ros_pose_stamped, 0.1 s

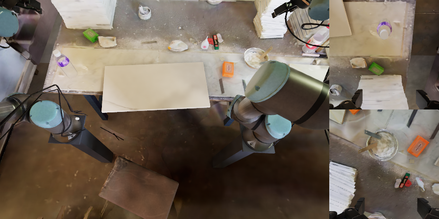R 479 -523 371, 41 17 -90, -42 91 -2, 87. L 372 561 424, 48 0 -88, 0 100 0, 88. Camera -311 -25 1015, 41 1 -91, 4 -100 1
right_pose: {position: {x: 0.4792, y: -0.5233, z: 0.3709}, orientation: {x: -0.211, y: 0.951, z: 0.038, w: 0.223}}
right_gripper: {position: 0.0871}
left_pose: {position: {x: 0.3723, y: 0.5613, z: 0.4239}, orientation: {x: -0.002, y: 0.968, z: -0.001, w: 0.249}}
left_gripper: {position: 0.0876}

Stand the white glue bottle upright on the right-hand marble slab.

right_pose: {position: {x: 0.5554, y: -0.4429, z: 0.2955}, orientation: {x: -0.384, y: 0.897, z: 0.076, w: 0.202}}
